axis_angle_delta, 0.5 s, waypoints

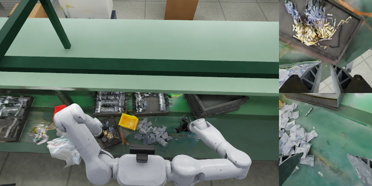R 362 -279 95, 27 40 -88, 50 -84 -22, 82. L 247 317 104, 0 1 -100, -63 -78 0, 15. Camera -103 -2 1382, 52 3 -86, 4 -100 -1

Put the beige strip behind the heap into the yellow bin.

right position: 2.5 11.5 -5.3; rotation: -0.50 0.31 0.81 29.8
left position: 0.0 0.0 0.0; rotation: 0.57 -0.41 0.71 0.1; gripper: 1.6
